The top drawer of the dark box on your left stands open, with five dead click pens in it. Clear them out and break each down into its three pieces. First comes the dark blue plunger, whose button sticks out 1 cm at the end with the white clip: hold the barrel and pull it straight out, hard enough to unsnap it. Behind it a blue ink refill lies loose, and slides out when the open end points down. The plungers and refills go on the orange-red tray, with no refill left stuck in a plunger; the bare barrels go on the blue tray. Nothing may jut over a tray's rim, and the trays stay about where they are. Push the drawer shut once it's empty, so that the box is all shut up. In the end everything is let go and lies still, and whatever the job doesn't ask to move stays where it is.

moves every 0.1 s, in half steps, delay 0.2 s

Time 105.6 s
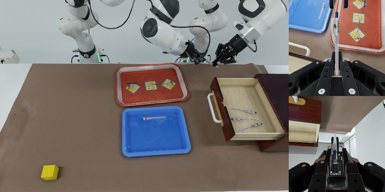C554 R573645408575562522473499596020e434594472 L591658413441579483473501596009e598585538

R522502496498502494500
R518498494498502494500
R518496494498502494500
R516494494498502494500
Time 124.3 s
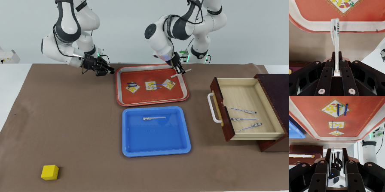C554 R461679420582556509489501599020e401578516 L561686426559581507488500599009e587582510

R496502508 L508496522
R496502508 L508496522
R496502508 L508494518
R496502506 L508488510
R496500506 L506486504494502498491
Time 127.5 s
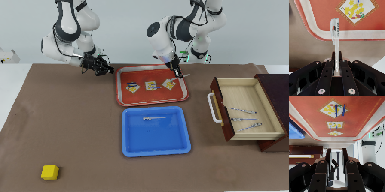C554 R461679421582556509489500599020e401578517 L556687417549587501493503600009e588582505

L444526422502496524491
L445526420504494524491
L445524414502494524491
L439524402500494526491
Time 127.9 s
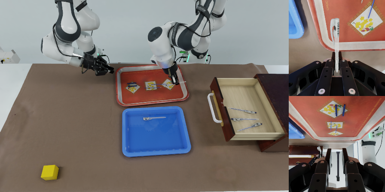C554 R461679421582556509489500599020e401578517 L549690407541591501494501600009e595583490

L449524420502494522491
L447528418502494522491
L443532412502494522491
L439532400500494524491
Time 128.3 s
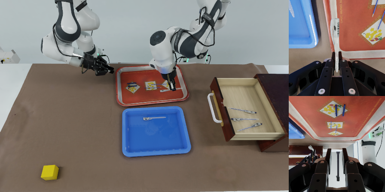C554 R461679421582556509489500599020e401578517 L544691397532595500495501600009e600586479

L449530418502492520491
L449532416502492522491
L447534408502492524491
L443534398500494526491
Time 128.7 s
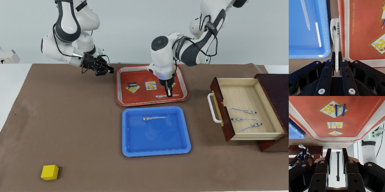C554 R461679421582556509489500599020e401578517 L538693389524597499497501600009e602590471

L455530414502494520491
L455538414504494520491
L453546408504496520491
L455546406502496520491
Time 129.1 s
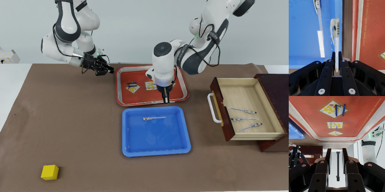C554 R461679421582556509489500599020e401578517 L532694380515599499496502600009e603595462

L459562412502496520491e499580418
L467574420502496518491
L474576430502496514491
L480568442504496510491
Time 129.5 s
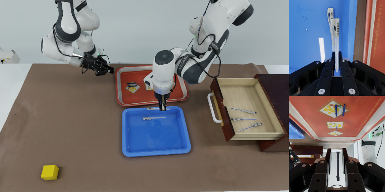C554 R461679421582556509489500599020e401578517 L526698371507600499497502600009e603602455

L486562452504494508491
L492556460502494506491
L496552464500494504491
L498548468500494504491
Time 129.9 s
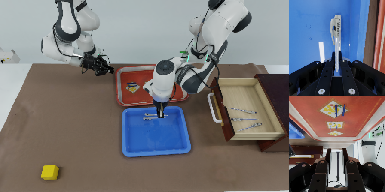C554 R461679421582556509489500599020e401578517 L523706366502600500497500600009e602607449

L500546470500494502491
L500546472502494502491
L500548472502492502491
L500548472502492502491
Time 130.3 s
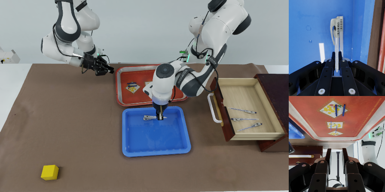C554 R461679421582556509489500599020e401578517 L522709365501600499498501600009e602609448

L500542470500492502491
L500536472500492504491
L500532472500492504491
L502530472500492502491
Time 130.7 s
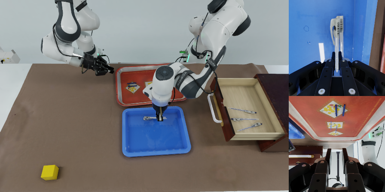C554 R461679421582556509489500599020e401578517 L522712365501600500498500600009e602610447

L502528474502492502491
L502528474502492502491
L502528474502492502491
L502528474502492502491
L502528474502492502491
L500530480502492502491
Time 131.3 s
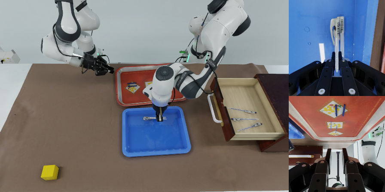C554 R461679421582556509489500599020e401578517 L522712364501600499498501600009e602610447

L500528488504492502491
L498524498504494502491
L496516504
L498516508
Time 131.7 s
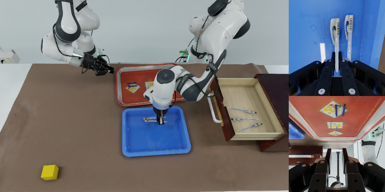C554 R461679421582556509489500599020e401578517 L523713361500600498496502600009e602613445

L498516508
L498516508
L498514508
L498514508
L498514508
L498514508
L498514508
L498514508
L498514508
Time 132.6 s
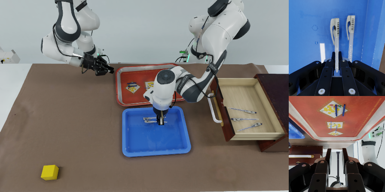C554 R461679421582556509489500599020e401578517 L523713360500600498495502600009e602613445

L498514508
L498514508
L498512508
L498510508
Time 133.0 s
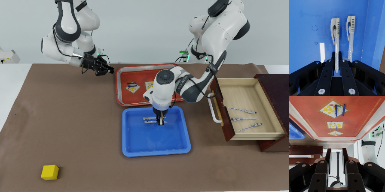C554 R461679421582556509489500599020e401578517 L522714360501600498494502600009e602614444

L500508508
L500508508
L500508508
L500508508504500502514
L500508508504500500508
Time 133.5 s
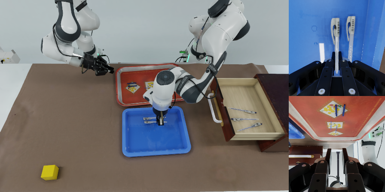C554 R461679421582556509489500599020e401578517 L522714360500600499494501600009e602614444

L500508508502500500508
L500502504
hold
hold
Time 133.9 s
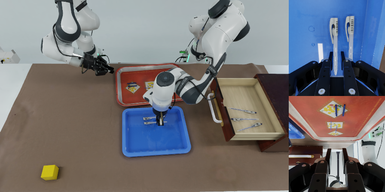C554 R461679421582556509489500599020e401578517 L522716361500600500494500600019e603615443

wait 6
L502470498
L502444500
L512416498
L524390498500502500500
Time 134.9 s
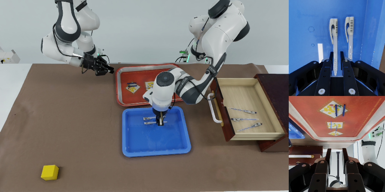C554 R461679421582556509489500599020e401578517 L522716362500600500494500600017e603615443

L538374500
L534398504
L546408506502506498500
L556416508502510498500
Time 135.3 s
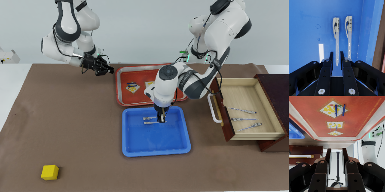C554 R461679421582556509489500599020e401578517 L523705360499600499493501600017e604611446

L566414510504510498500
L556430512504508498500
L564432516502508498510
L570434520502510498510
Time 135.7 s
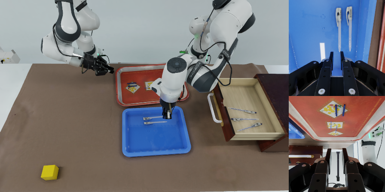C554 R461679421582556509489500599020e401578517 L530695359499600499496501600017e608607450

L582430523502512498510
L568440520502510496500
L572438520502510496500
L572438522502510496500
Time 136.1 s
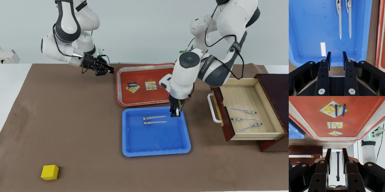C554 R461679421582556509489500599020e401578517 L539688358498600499498501600027e612603454

L578432522502512496500e504450564
L564442522502510496500e498456556
R506494494 L568440522502510496500
R512486490 L572438522502510496500
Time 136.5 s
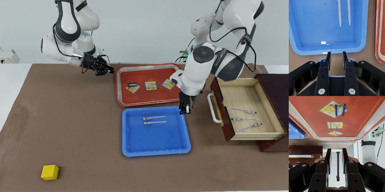C554 R461679421582556509489500599020e401578517 L549682358498600499502501600027e615599458

R518480484500498502500 L580432523502512496500
R518484488 L562444520502510498500
R528478486500496502500 L566446522502510498500
R534474482502494502500 L570448522502510498500
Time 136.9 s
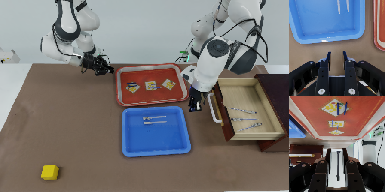C554 R461677420582556509489501599020e401578517 L559675358499600499505501600027e617595464

R540468478502494504500 L580444523502512498500
R532478482502496504500 L562452522502510496500
R534478482502494504500 L566454522502510496500
R534476480502494504500 L568458524502510496500
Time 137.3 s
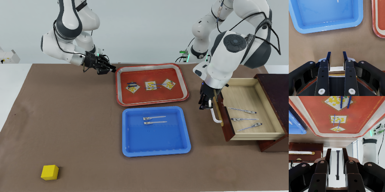C554 R465672417582556510487501599020e401578516 L570670358498600499508501600027e619593468

R538472476502494504500 L580456525502512498500
R532478482502494504500 L562462522502510498500
R532478482502494504500 L568464522500510498500
R534476480502494504500 L570466522502510498500e474474544
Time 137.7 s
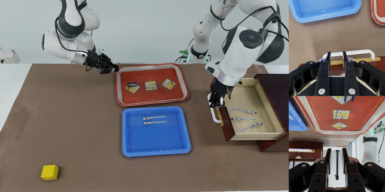C554 R469668414581557511485501599020e402578514 L581667358499600499511501599027e620591472

R538470476502494504500 L580466523502512498500
R532478482502494504500 L562470522500510496500
R534476482502494504500 L566472520500510496500
R536474480502494504500 L572476520500510496500
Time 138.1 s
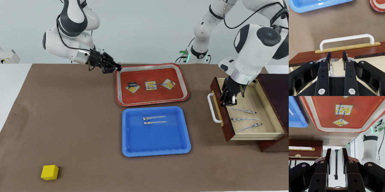C554 R473664411581558513483501599020e403578512 L592665358498600500515501599027e621589475

R540468476502494504500 L584476521500510498500
R532476482502494504500 L564478518502508498500
R534476480502494504500 L566480516500508498500
R536474478502494504500 L568482516500510498500
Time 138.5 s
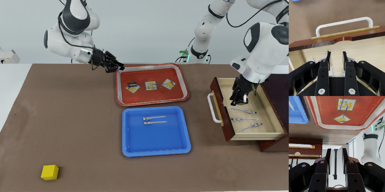C554 R476660409580558514481501598020e403578509 L602664359499600499517501598027e621588477

R540470476502494504500 L580480517500512498500
R532476482502496504500 L560480516500510498500
R536474480502494504500 L558494514500510500500
R538470478500494504500 L558508514500510500500
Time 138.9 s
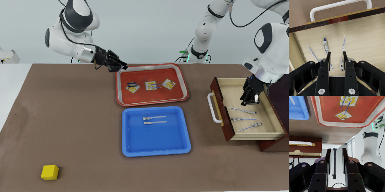C554 R481655406579559516479501598020e404578506 L615664359499600500520501598027e623588479

R540466476500494504500 L558518512500510500500
R546462472500494504500 L548534508500508500500
R546464472502494504500 L532542506498508500500
R542466474502494504500 L518542502498508500500
